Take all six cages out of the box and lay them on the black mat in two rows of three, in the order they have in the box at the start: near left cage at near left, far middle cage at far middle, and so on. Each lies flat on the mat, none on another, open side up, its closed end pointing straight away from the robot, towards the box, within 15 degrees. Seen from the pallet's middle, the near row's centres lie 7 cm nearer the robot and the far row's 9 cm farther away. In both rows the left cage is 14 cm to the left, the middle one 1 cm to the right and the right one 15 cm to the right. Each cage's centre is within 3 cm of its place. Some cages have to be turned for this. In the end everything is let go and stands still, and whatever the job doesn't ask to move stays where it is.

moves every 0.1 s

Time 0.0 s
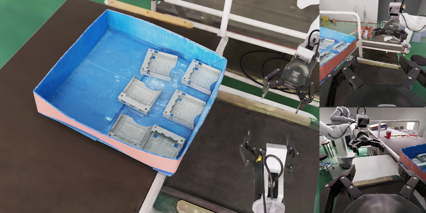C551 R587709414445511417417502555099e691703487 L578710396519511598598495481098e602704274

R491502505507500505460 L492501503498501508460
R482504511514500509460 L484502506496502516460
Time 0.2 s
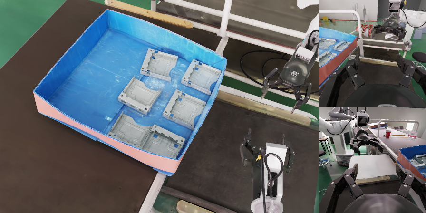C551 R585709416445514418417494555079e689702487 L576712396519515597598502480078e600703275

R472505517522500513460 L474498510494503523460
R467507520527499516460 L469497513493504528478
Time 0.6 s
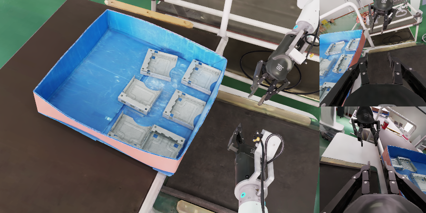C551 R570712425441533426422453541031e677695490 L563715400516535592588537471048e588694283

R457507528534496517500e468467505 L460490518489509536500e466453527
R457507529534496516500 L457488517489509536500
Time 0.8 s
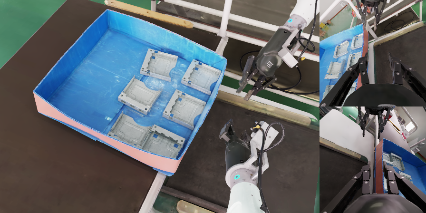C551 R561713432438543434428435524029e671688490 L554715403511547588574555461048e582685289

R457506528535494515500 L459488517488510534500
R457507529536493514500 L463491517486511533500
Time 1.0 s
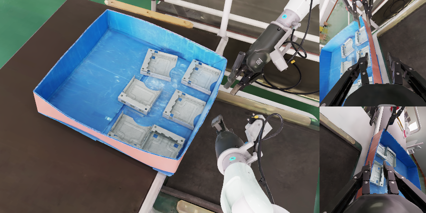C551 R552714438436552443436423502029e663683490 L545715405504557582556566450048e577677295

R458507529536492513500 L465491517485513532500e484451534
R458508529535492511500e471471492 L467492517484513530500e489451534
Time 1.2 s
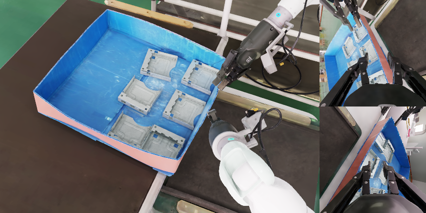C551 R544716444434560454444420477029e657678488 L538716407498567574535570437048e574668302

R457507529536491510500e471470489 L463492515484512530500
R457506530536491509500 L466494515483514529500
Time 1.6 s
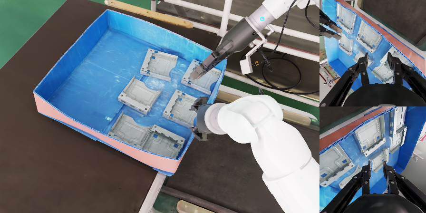C551 R526718457431569479461440431029e645668482 L523717410480581556494556417048e572655318

R459504529536489505500 L474513512478515524500e505473542
R460504529536490504500 L476516511477516522500e507476543
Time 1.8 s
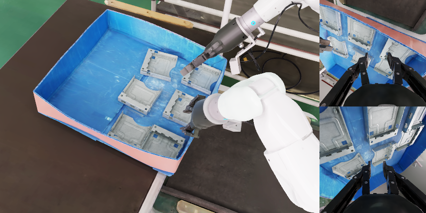C551 R518719463429570492469460414029e639665477 L517721411472585544477539411048e573650326

R465502525532491503500 L478512510480514519500
R470501521529491502500 L482512510483513516500
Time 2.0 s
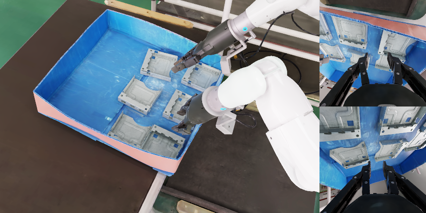C551 R511719468428570504476480405029e634664473 L512724412464586535464522409048e575648334

R478501518522493501500 L488512507486510512500
R483501512517495500500 L491511505489507509500
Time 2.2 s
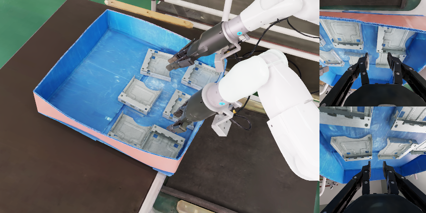C551 R507720471428568510481494402029e632663470 L509726412459586530457511410048e576647339

R491500508509498500500 L497507504494504505500
R496499500 L501503503498502501500e502496504
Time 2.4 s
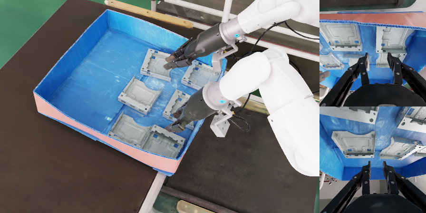C551 R505720472428568513482499402029e630663468 L509728413458587528455507411048e576647341

L501501502e502495501
L498498501
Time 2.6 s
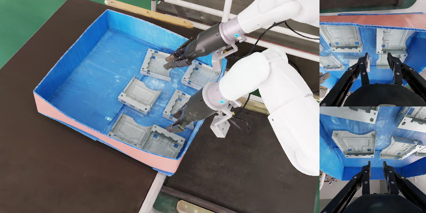C551 R505720472428568513482499402029e630663468 L509728413458587528455507411048e576647341

L499498501
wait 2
R496511501 L500508497
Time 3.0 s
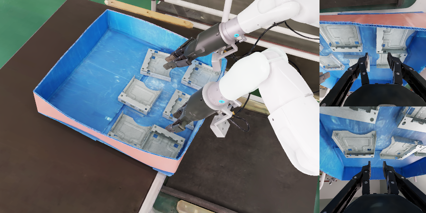C551 R505720472427567513482499402029e630663468 L509728413458586528454507411048e576647340

R493521501 L501517494502500499500
R493530500 L501527492500499499500
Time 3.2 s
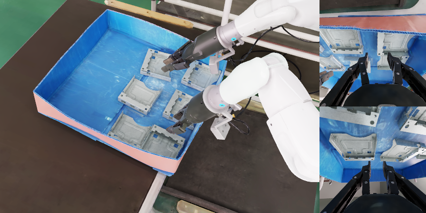C551 R503725472427567513482499402029e630666467 L509731413458586529455508411048e575649338

R492530501 L500530492498497499500
R490526502 L500527500
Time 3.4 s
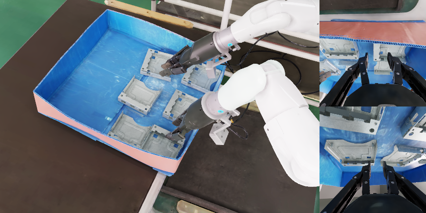C551 R501731473427568513482499402029e629669466 L509736411458587527457507410048e575652338

R488522503 L498523505498500499500
R487515502 L496519504
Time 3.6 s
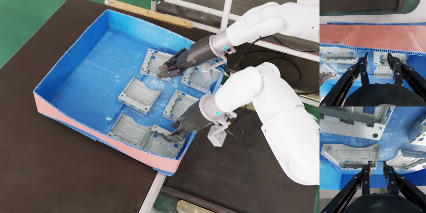C551 R499734474427568514482500402029e627671464 L508740412459587526457506410048e575654340

R488512500 L495516504
R491509499 L496512503
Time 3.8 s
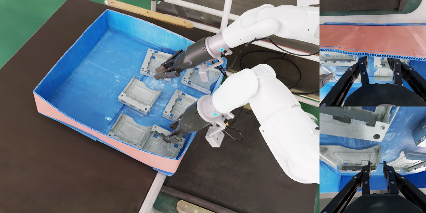C551 R496736475427567514482500402029e625671461 L507743413459587526456506410048e575655342

R494508498 L498510502
R497505498498500500472 L500506502500500500460
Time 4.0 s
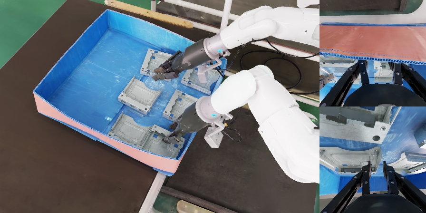C551 R495738475427568513482500402023e624672460 L507744413459587526457506410042e575656342

R499502498499500500472 L500504500500500500460
R500501498499500501484 L500502499500500500465
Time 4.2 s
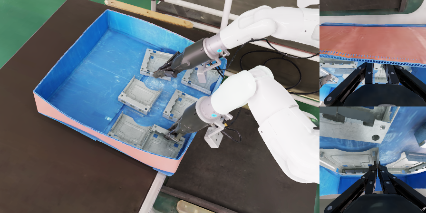C551 R495737475427567513482499402002e624672460 L507744413459587526456506410019e575656342

R500501498 L500502499500500500482
R501503500e500497501 L500502499500500500482
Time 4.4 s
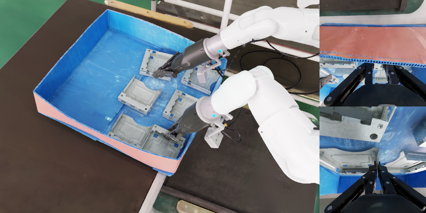C551 R495737474427567513482499402002e625672461 L507744413459587526456506410019e575656342

R501503500 L500502499500500500482
R502497500 L501497500
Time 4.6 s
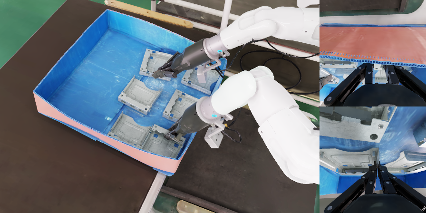C551 R495737474427567513482499402002e625671461 L507744413459587526456506410019e575656342

R502491500 L503492501
R502481500 L507484502500501501490
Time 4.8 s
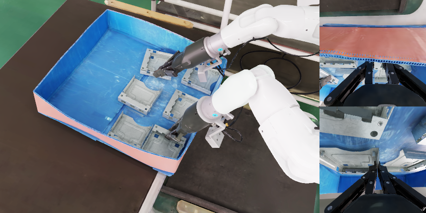C551 R496735474427567513482499402002e625669461 L508743413459587526456506410019e575655342

R501474499 L509478505499502502490
R508469496499501499500 L504471508500503504490
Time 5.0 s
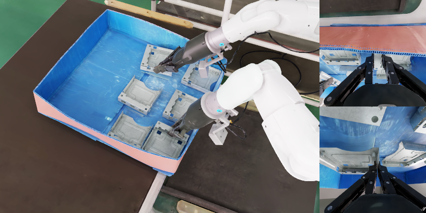C551 R496730474427568513481499402002e625666461 L510739414458587526455504411019e575653342

R516470493499501497500 L499466512502503505490
R519475492499500497500 L498469511502502505490
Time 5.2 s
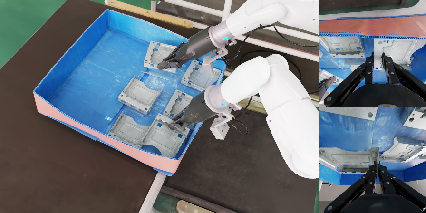C551 R500724473429569513481498402002e626661462 L510733417456585528453504412019e576650342

R519482495499500497500 L498473506502500503490
R512492498 L499484503
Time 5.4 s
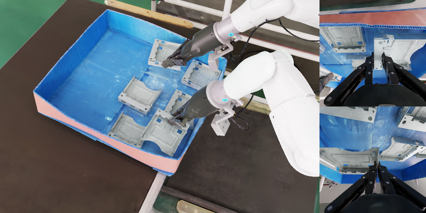C551 R503721472431571512481498402002e627659463 L509728417454584529453504412019e576648342

R503496499 L500493502
hold
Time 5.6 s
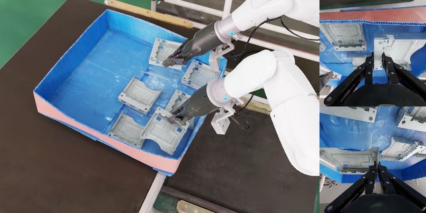C551 R504721472431571512481498402002e627658463 L509728418454584529453504412019e576647342

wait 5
R512496496499500498500 L500488500501500501490
R523492491498501495500 L501476499502499502490
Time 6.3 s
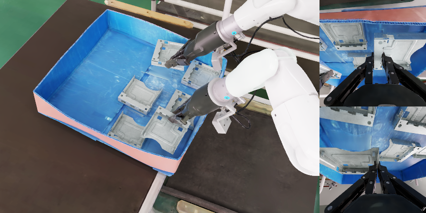C551 R507720470433573512480498402002e628657464 L510725418454584529453505412019e577646341

R535487488498501493500 L505465496503497502490
R543485485498501492500 L508460492504496501490
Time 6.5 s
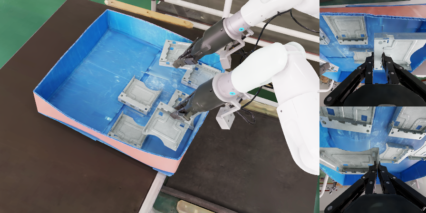C551 R515717467437577511479497402002e629653465 L512718417452583530455507411019e577643339

R552485484498502491500 L516464486505492498490
R557485483498503491500 L522471480505488495490e509470484
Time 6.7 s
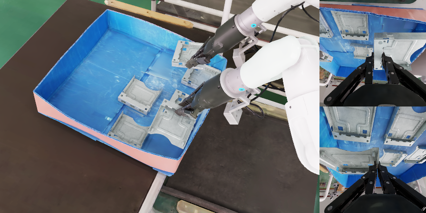C551 R526714464442581511477496403002e632648466 L516712414453583530462512408019e578638336

R560487482499502491500e519466507 L534484474505484491490e510470484
R561488483499503491500e521464504 L538489469505480489490
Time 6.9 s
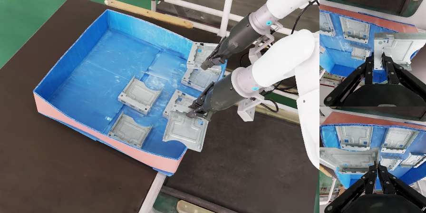C551 R539711460448584511474496403002e636641467 L524710409456585527477518404019e580632334

R562493484499504490500 L542503467504478487490
R561497483499503490500 L543513468503476486490
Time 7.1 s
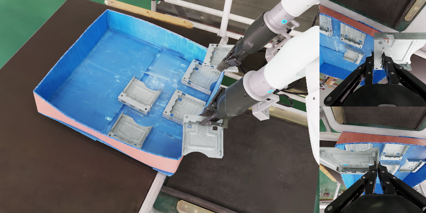C551 R551710456454588511471497404002e640635467 L534712402460589522497523403019e581630332

R555505485499503491500 L543525471502476486490e506488493
R548511488499503491500 L540531474501476486490e505490494
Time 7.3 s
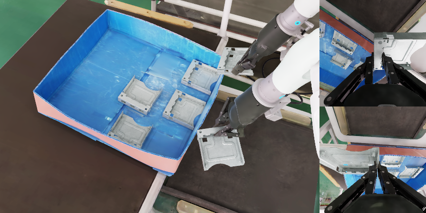C551 R562712453460591511468498405002e643630467 L543718396467593517518524405019e582628331

R536526492499503491500 L532538478501476487490
R525535495498503492500 L527544483501476487490
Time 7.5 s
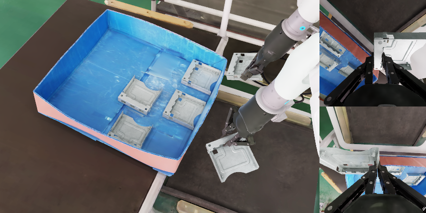C551 R569717451466593511466499406002e644629467 L549725392473595513538523410019e582629331

R514550498497502492500e495511503 L527553484499477486490
R505559501497502493500e491515503 L526556485498477487490e494515508
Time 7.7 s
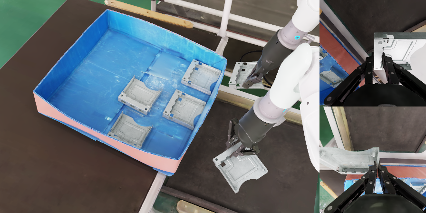C551 R571728451471595510465499406002e642632468 L554736389480598508555518419019e580633332

R497563503498502495500 L525558488498478489490e494515510
R493564505499502496500 L523556490498479491490
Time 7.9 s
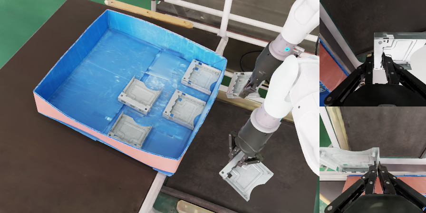C551 R570742452475596509463499407002e639638469 L559747387486599505570513430019e579636333

R490564506 L525557490497481492490
R489563506499501500500 L526558490497481492490
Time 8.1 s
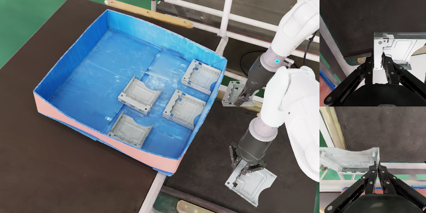C551 R568755453476597508462499407002e636646470 L563758385490600501580509441019e577641335

R491561505 L524554493498484494490
R493559506500501501500 L522551494498487496490
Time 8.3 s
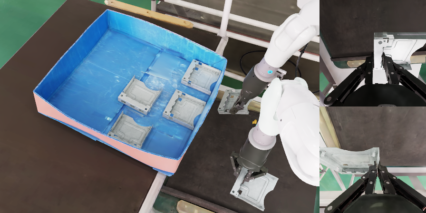C551 R566767454475597508462498408002e635654471 L567768384493600500587506452019e576647337

R495551504 L519544496498491497490
R498545502500500501500 L517539499499494498490
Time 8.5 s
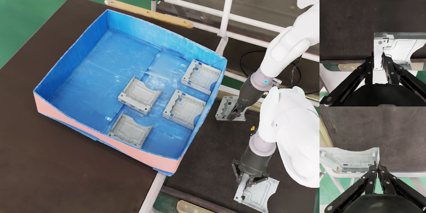C551 R566778454475596508461497408002e634660472 L570776384495600498590504458019e575652339

R501535500 L511532503500497500490e497528506
R505529499 L509527504e498528506
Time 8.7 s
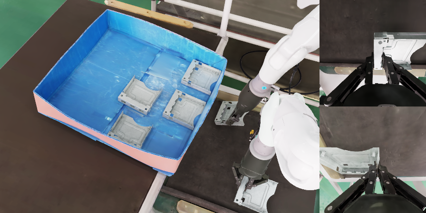C551 R566784454474596508461497408002e634665472 L570781385494600499591505459019e574656340

R506521498 L509522504
R507517498e504516504 L508518504
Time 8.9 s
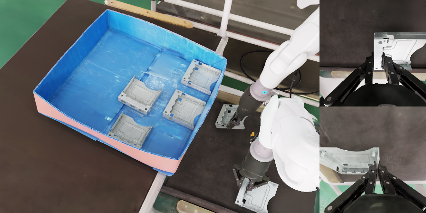C551 R568788453474596508461497408002e634667472 L572785385494600498591504459019e574660341

R506515498e504516504 L505515507
R506515499 L505516505
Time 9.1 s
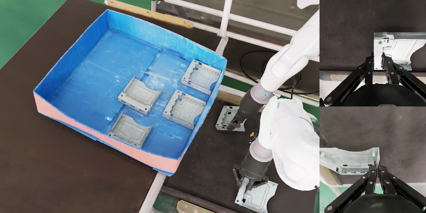C551 R568791452474596508461497408002e634670473 L572788387494600499591505459019e574662342

R506514500 L504514504e501519505
R506514500 L504513502e500519503
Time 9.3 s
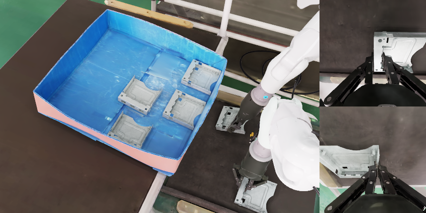C551 R569793452474596508461497408002e634672473 L572790388494600499591505458019e574665343

R505510501500500500519 L504510499499499499521
R504506501500500500519 L504506498499499499521
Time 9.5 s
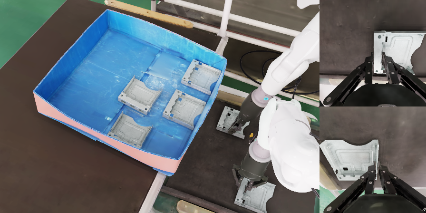C551 R570795452474596508461497408011e635673473 L573791388494600499591505459028e575666343

R502502501501500500515 L503503498499500499517
R500500500 L502502498500500500505
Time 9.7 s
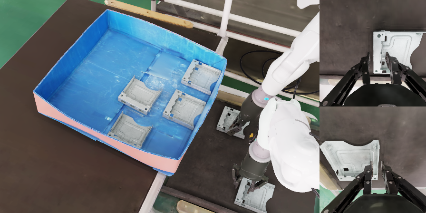C551 R570795452473596508461497408020e635673473 L573791388495600498591504459038e575667344

L502502498
L502501498
